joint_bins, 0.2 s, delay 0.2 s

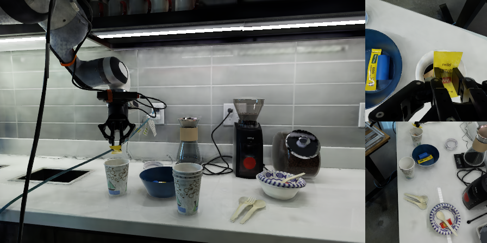R joints 31 24 15 -92 -18 87 -18, 428 331 166, -18 -47 -87, -94 34 1, 21. Camera 250 -418 325, 51 85 -9, 86 -52 -1

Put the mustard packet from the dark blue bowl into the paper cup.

131 138 128 135 122 115 132 0
